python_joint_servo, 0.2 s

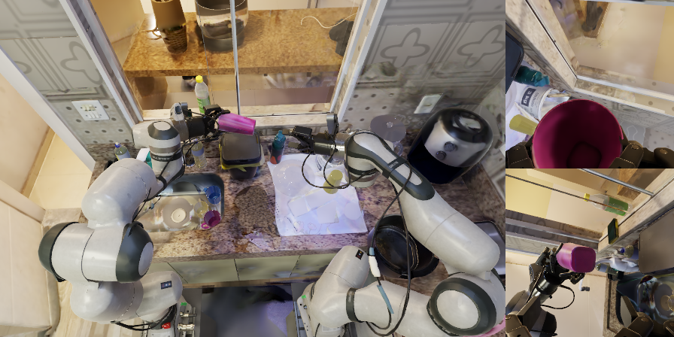R joints 51 -51 -49 -149 50 144 -21, 479 -182 666, 44 86 -25, 9 -32 -94, 89. L joints 12 -8 -23 -126 -94 129 10, 596 26 646, 43 -85 -30, 31 -17 94, 77. Camera -153 -37 1456, 54 -2 -84, -6 -100 -1
right.servo_j([0.883, -0.890, -0.849, -2.597, 0.878, 2.520, -0.367])
right.gripper.move(0.089)
left.servo_j([0.212, -0.136, -0.397, -2.192, -1.633, 2.257, 0.183])
left.gripper.move(0.077)

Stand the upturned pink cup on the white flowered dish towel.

right.servo_j([0.962, -0.904, -0.900, -2.574, 0.949, 2.549, -0.430])
left.servo_j([0.192, -0.153, -0.391, -2.246, -1.776, 2.177, 0.241])
left.gripper.move(0.037)
